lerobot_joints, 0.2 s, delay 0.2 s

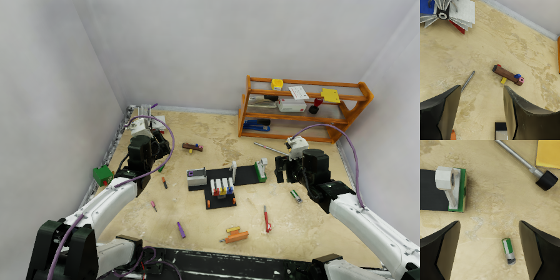R joints 20 69 42 -10 5 -5, 334 -217 142, 79 16 -59, 27 -96 10, 76. L joints -7 70 36 13 -10 -25, 382 282 172, 93 9 -34, 21 -91 35, 55. Camera -83 53 819, 62 4 -79, 8 -100 2
{"right_j1.pos": 20.0, "right_j2.pos": 68.7, "right_j3.pos": 42.2, "right_j4.pos": -9.8, "right_j5.pos": 4.5, "right_j6.pos": -4.6, "right_grip.pos": 86, "left_j1.pos": -7.0, "left_j2.pos": 69.7, "left_j3.pos": 36.4, "left_j4.pos": 13.3, "left_j5.pos": -10.4, "left_j6.pos": -25.1, "left_grip.pos": 62}

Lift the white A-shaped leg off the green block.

{"right_j1.pos": 18.1, "right_j2.pos": 74.9, "right_j3.pos": 51.1, "right_j4.pos": -26.9, "right_j5.pos": 3.4, "right_j6.pos": -10.2, "right_grip.pos": 74, "left_j1.pos": -13.2, "left_j2.pos": 70.8, "left_j3.pos": 37.4, "left_j4.pos": 13.4, "left_j5.pos": -3.9, "left_j6.pos": -17.3, "left_grip.pos": 61}
